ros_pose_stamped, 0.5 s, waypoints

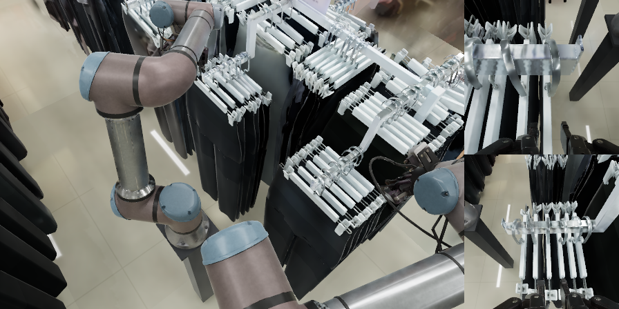R 417 -116 1322, 0 47 -88, 100 1 0, 21. L 341 643 1178, -1 -43 -90, -100 1 1, 29. Camera -163 -208 2127, 34 43 -84, 79 -62 0
right_pose: {position: {x: 0.4166, y: -0.1160, z: 1.3220}, orientation: {x: -0.683, y: -0.688, z: -0.171, w: 0.173}}
right_gripper: {position: 0.0208}
left_pose: {position: {x: 0.3414, y: 0.6430, z: 1.1781}, orientation: {x: 0.688, y: -0.692, z: 0.152, w: 0.156}}
left_gripper: {position: 0.0294}

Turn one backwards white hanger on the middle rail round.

right_pose: {position: {x: 0.4165, y: -0.1160, z: 1.3218}, orientation: {x: -0.683, y: -0.688, z: -0.171, w: 0.173}}
right_gripper: {position: 0.0203}
left_pose: {position: {x: 0.3427, y: 0.6221, z: 1.1338}, orientation: {x: 0.689, y: -0.692, z: 0.152, w: 0.157}}
left_gripper: {position: 0.0291}
